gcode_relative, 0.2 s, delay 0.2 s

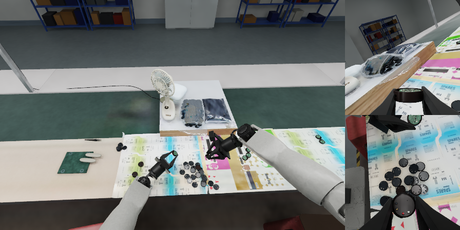R 594 -119 162, -7 70 -72, 97 -11 -20, 28. L 630 51 112, 69 -71 11, -64 -68 -37, 29. Base. Camera 158 62 900, 69 0 -72, 0 -100 0

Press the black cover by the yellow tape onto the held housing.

T1 G91 G1 X12.7 Y22.3 Z12.9 A3.1 B1.7 C-5.9 S20.8
T2 G91 G1 X0.0 Y0.0 Z0.0 A0.0 B0.0 C0.0 S21.0
